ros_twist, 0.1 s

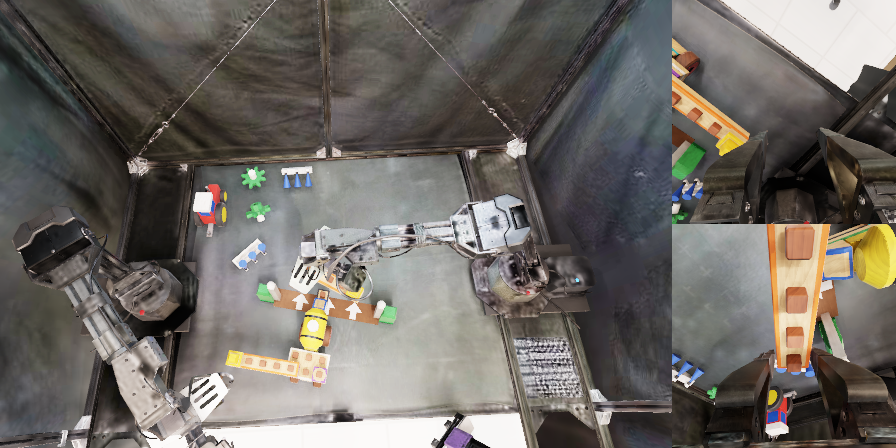R 16 68 158, 14 20 -97, -85 53 -1, 31. L -269 274 180, -1 -1 -100, -59 81 0, 47. Camera -276 10 1033, 42 -2 -91, -5 -100 0

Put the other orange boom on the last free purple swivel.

right_twist: {linear: {x: -0.273, y: 0.009, z: 0.024}, angular: {x: 0.01, y: 0.00, z: 0.41}}
right_gripper: {position: 0.000}
left_twist: {linear: {x: 0.004, y: 0.002, z: -0.002}, angular: {x: 0.00, y: -0.02, z: 0.00}}
left_gripper: {position: 0.047}
